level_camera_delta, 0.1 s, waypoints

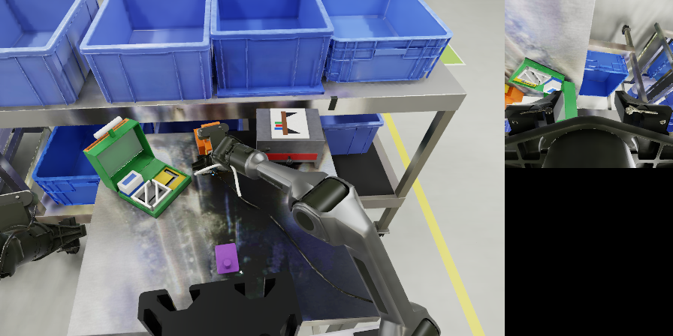R -88 702 630, -19 79 59, -95 1 -31, 65. L -388 579 330, -17 77 62, -97 0 -26, 73. Camera 739, 0 76 66, 100 0 0

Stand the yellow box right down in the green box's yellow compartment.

R498499500500500501495 L499500500500501500501
